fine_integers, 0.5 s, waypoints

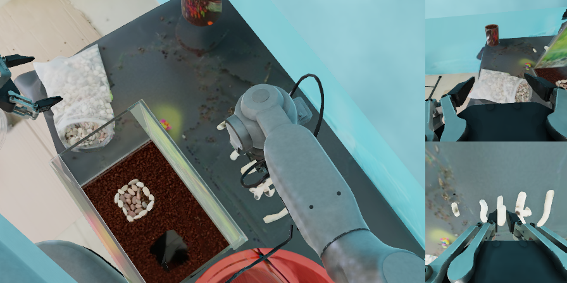R 443 -71 30, 1 0 -100, -33 -95 0, 21. L 299 335 137, 79 -20 -58, -25 -97 0, 100. Camera 145 -198 1096, 25 20 -95, 63 -78 0
44322,-7079,2999,30961,-5172,136,2140,29909,33539,13716,26730,-3423,13786,10036

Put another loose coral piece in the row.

44176,-6972,1478,30964,-5147,68,0,29909,33538,13716,26730,-3423,13786,10040
